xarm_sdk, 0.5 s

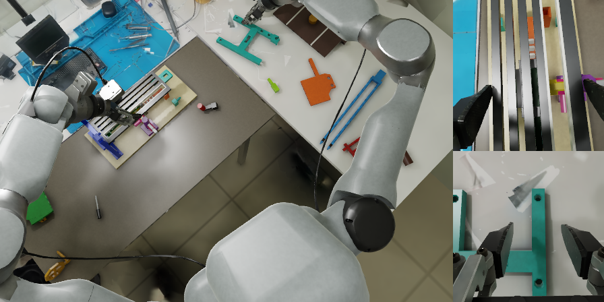R 677 -428 51, 41 18 -89, 41 -91 0, 49. L 585 50 103, 11 -48 -87, -98 -21 0, 84. Camera 98 34 1074, 22 -14 -96, -55 -84 0
right.set_servo_cartesian([677.1, -428.3, 51.2, 180.0, -26.9, 24.0])
right.set_gripper_position(418)
left.set_servo_cartesian([585.0, 50.0, 103.4, -179.7, -29.5, -78.3])
left.set_gripper_position(712)

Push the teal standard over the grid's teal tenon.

right.set_servo_cartesian([693.5, -423.8, 16.4, 179.8, -26.9, 23.9])
right.set_gripper_position(402)
left.set_servo_cartesian([585.0, 50.1, 103.4, -179.7, -29.6, -78.3])
left.set_gripper_position(368)
